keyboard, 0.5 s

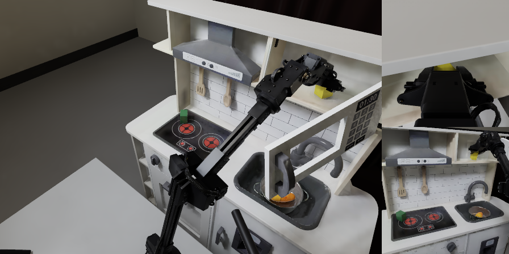R 303 284 461, 72 45 53, 59 -1 -81, 38. Camera 592, 0 67 74, 100 0 0

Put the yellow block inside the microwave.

> f1 w2 l1 z18
